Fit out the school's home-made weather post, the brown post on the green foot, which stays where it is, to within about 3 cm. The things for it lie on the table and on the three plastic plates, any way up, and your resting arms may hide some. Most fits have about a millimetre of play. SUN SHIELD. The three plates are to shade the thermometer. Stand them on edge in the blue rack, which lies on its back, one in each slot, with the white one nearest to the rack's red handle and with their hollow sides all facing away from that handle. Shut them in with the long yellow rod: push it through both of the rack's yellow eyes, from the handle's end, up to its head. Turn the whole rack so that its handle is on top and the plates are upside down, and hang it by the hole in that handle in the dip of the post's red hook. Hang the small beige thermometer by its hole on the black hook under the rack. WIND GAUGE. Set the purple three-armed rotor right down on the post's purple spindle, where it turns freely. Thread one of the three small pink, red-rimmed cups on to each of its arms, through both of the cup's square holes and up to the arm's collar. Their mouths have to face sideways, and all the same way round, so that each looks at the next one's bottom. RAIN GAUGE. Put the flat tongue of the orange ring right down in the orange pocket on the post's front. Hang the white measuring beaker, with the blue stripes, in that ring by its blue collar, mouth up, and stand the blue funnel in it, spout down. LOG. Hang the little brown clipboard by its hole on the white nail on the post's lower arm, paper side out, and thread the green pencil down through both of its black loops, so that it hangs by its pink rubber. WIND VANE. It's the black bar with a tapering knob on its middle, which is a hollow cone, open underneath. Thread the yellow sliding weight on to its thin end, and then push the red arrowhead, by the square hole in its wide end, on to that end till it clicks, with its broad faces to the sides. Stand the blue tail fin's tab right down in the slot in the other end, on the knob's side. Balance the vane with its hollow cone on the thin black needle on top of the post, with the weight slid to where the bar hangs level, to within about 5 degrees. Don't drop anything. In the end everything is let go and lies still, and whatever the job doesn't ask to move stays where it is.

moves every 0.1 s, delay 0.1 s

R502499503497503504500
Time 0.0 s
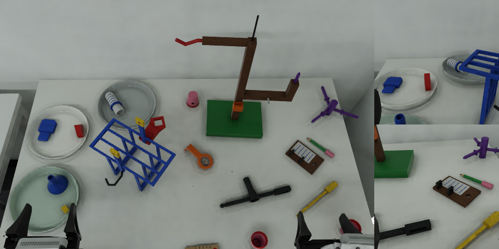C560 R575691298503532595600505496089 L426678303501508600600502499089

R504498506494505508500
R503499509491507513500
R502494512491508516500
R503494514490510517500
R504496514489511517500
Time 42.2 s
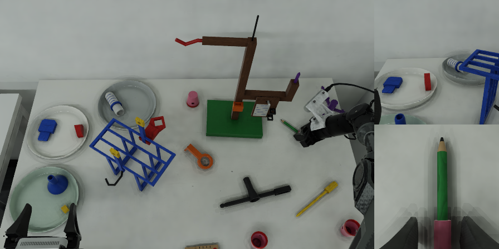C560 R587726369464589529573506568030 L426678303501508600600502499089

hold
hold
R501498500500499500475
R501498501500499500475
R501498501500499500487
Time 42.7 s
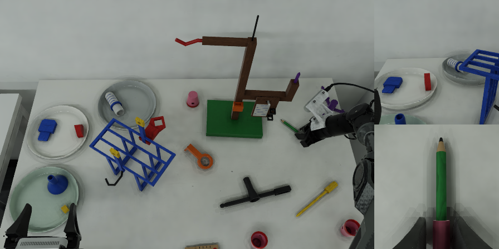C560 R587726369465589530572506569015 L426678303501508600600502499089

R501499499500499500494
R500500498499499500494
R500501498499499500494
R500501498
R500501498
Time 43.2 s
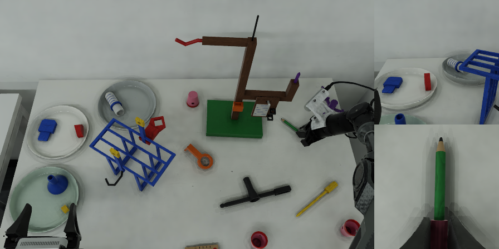C560 R587726369465589530572505569012 L426678303501508600600502499089

hold
hold
hold
hold
R504481500501501500490
R507462500
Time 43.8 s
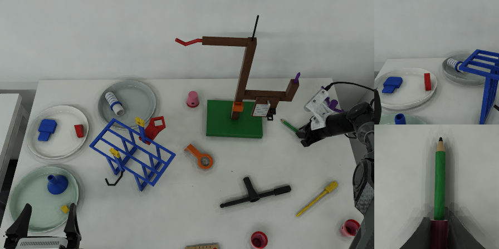C560 R587726369465589529571505570011 L426678303501508600600502499089

R507452494503501500490
R504449488504501501490
R499455483506494495490
R495461480506489489490
R495465482506486484490
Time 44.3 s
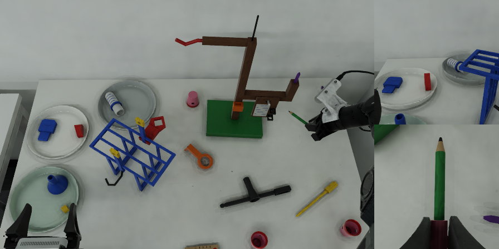C560 R589709366466588532570500572011 L426678303501508600600502499089

R494467484507485481490
R492467488508487481490
R491466490509490481490
R490470494509491481490
R491473499510491480490
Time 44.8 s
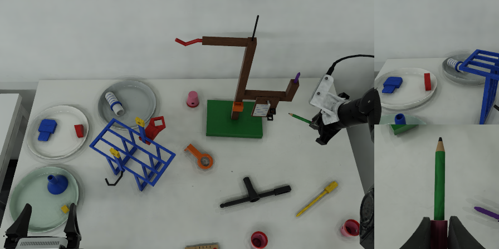C560 R586694359481592535551479583011 L426678303501508600600502499089

R492480504510489480490
R493483506509488479490
R494486508509487479490
R494487509509486479490
R494488511509486479490
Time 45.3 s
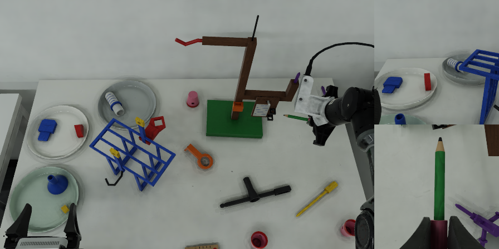C560 R581686358498592539528463589011 L426678303501508600600502499089

R494488512509485479490
R494487512509484478490
R494487513509484478490
R493487513509484478490
R493486514509483478490
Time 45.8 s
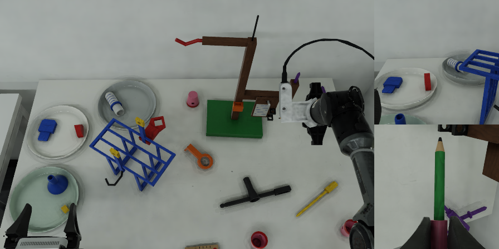C560 R577682358512589544499456590011 L426678303501508600600502499089

R492486514509482478490
R492486515509482478490
R492486515509481478490
R491485516509481477490
R490485516508481477490
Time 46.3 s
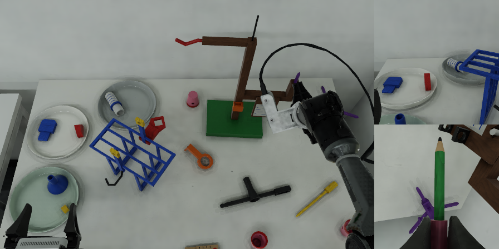C560 R573678359523583551469456585011 L426678303501508600600502499089

R490485516508481477490
R490485516508480477490
R489485516508480476490
R488485516508480476490
R488485517508480475490
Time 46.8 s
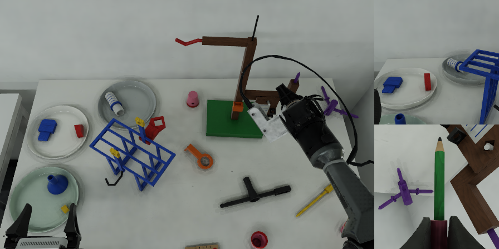C560 R569675361531575559442465574011 L426678303501508600600502499089

R488490518507479475490
R487494520505479474490
R487494521505479474490
R486494521505479474490
R487496522506480475490
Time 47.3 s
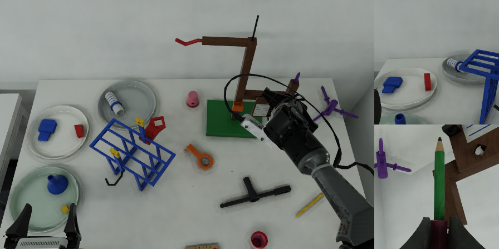C560 R565673364535564568421481559011 L426678303501508600600502499089

R487497523506481477490
R487500523506483480490
R488502521506485483490
R490502516505489487490
R492503512503491490490
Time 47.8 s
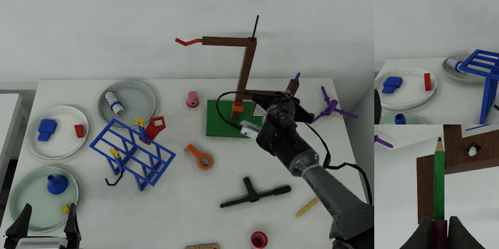C560 R563673369535554576411495545011 L426678303501508600600502499089

R493505509502493492490
R494506508501493493490
R494508508501494493490
R494508508502494493490
R494505507502494493490
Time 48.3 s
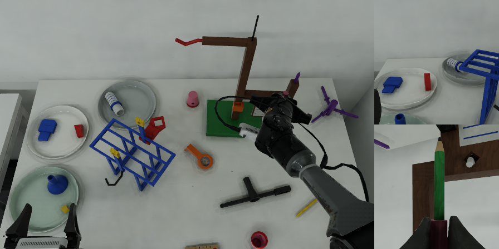C560 R562676370535553577410497543011 L426678303501508600600502499089

R494502507502494493490
R494499507502494494490
R495499507501494493490
R495499507501494493490
R495499507501494493490
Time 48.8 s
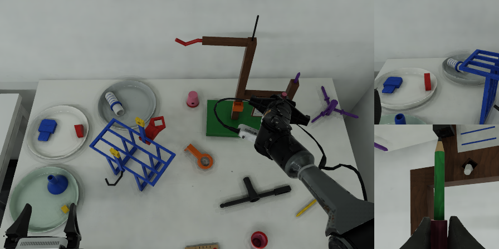C560 R562677370534553578410496543011 L426678303501508600600502499089

R496498506501494494490
R497497505501496495490
R499498503501498497490
hold
hold
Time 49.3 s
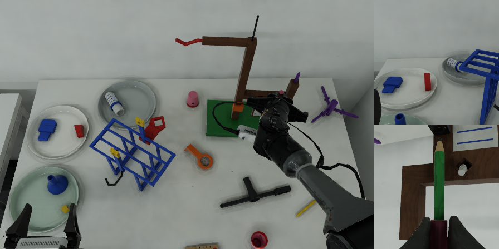C560 R561677372533551580407501538011 L426678303501508600600502499089

hold
hold
R503495504503501501490
R505490509505501501490
R505494507504501500490
R505499505
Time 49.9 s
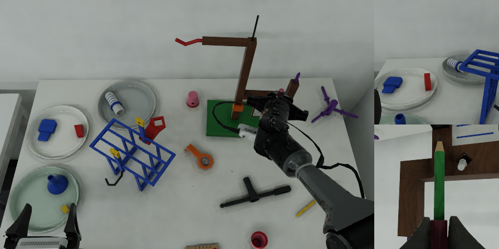C560 R561676373533549581407500538011 L426678303501508600600502499089

R504503502500501500490
R504506500
R505507499
R504505499
R503502499
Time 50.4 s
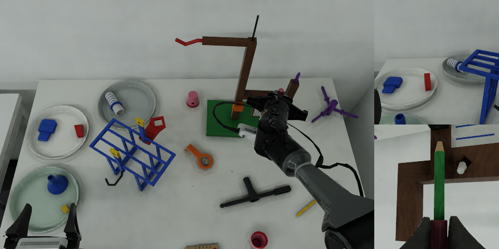C560 R561678374533548581407500537011 L426678303501508600600502499089

R503500500
R503500499
R503500499
R503500499
R503500499
R503500500
R503500500
R503500500
R503500500
R503500500
R502500500
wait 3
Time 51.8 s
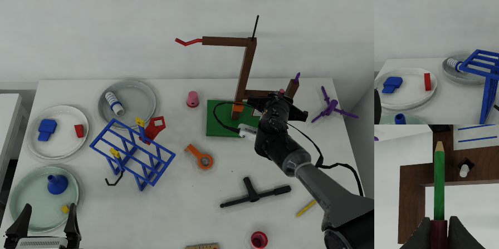C560 R561678374533548581408500538011 L426678303501508600600502499089

hold
R500502500
R499504499
R498505499
R497506499
R496507500500499499490
R495507499
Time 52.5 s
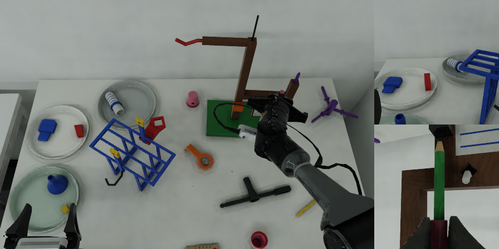C560 R562680374534548581408500539011 L426678303501508600600502499089

R494508499
R494508499500498500490
R494508499
R494508499
R494509499
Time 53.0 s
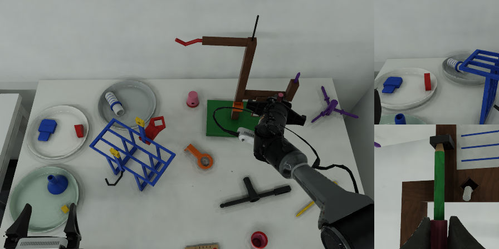C560 R562683373534548581408501539011 L426678303501508600600502499089

R494508499
R495509499
R495509499
R495509499
R496509499
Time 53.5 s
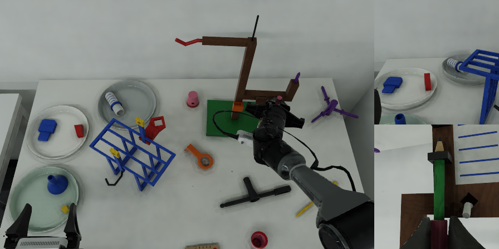C560 R562686373534548581408500539011 L426678303501508600600502499089

R496509499
R496509499
R497509499
R497509499
R497508499
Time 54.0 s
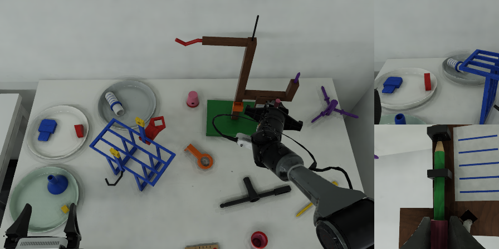C560 R561689373533548581407500538011 L426678303501508600600502499089

R497509499
R498509499
R498508499
R498509499
R499509499500501499490
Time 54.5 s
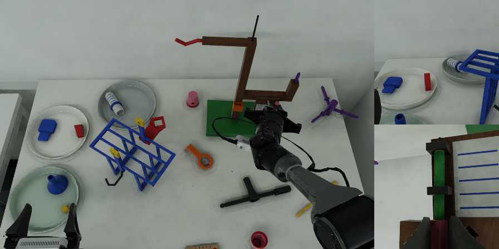C560 R561692373533548581407500538011 L426678303501508600600502499089

R499509499
R499510499
R499509499
R500506499
R501504499
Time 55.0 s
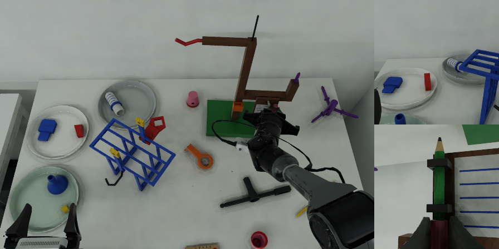C560 R561696374534548581407501538011 L426678303501508600600502499089

R501502499
R501500498
R501500498
R502499498
R501499498
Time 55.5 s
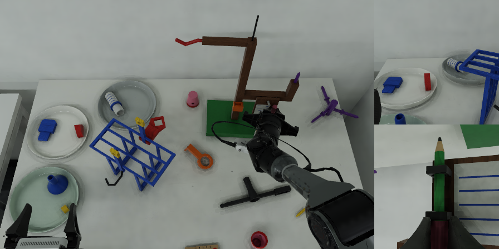C560 R561697374533548581407501538011 L426678303501508600600502499089

R501499498
R501499498
R502499499
R502499499
R502499499
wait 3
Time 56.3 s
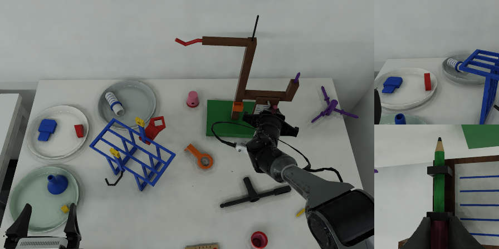C560 R561697373534548581408501538011 L426678303501508600600502499089

R501499500500500501514
R500499500500500501507
R499492493
R496483486502501502500
R494483483
R494487486
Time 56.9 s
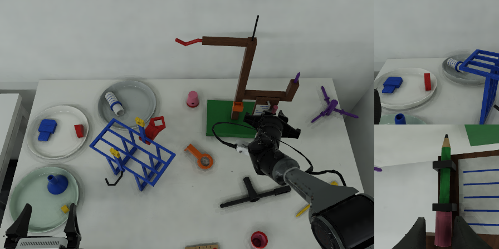C560 R561695371534548581408500539019 L426678303501508600600502499089

R494492489
R496495491
R497496495
R496499495499499499500
R495500495
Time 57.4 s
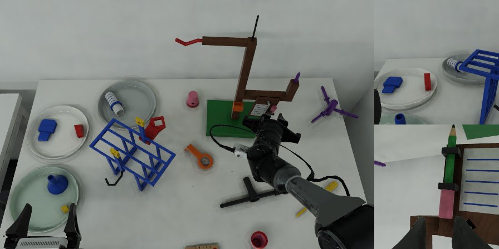C560 R560691366535547581408499540019 L426678303501508600600502499089

R493501493498498499500
R494501494
R495501497
R497501499
R497501500
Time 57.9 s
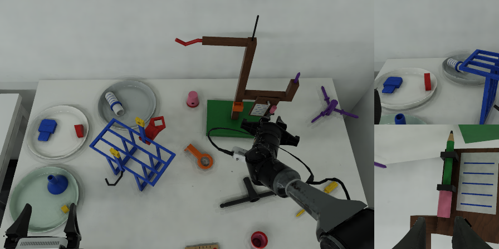C560 R558691364534548581408499539019 L426678303501508600600502499089

R498501500
R497500501
R498500501
hold
hold
hold
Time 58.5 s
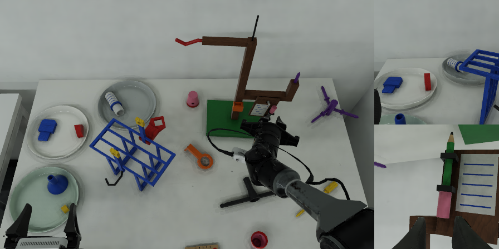C560 R558691364534548581408501539019 L426678303501508600600502499089

hold
R508504501500504506500
R517507501500509511500
R527510501500514516500
R532511500500516518500
R536514503500516517511
